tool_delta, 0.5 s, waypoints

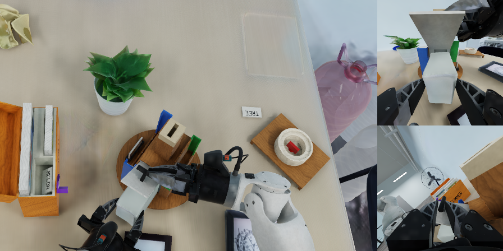R 112 982 398, -99 2 17, 14 64 75, 15. L 70 1088 354, 48 29 83, 86 0 -50, 54. Camera 1170, 17 87 47, 98 -19 0

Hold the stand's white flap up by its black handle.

R500500500500500500485 L506498521498498500459
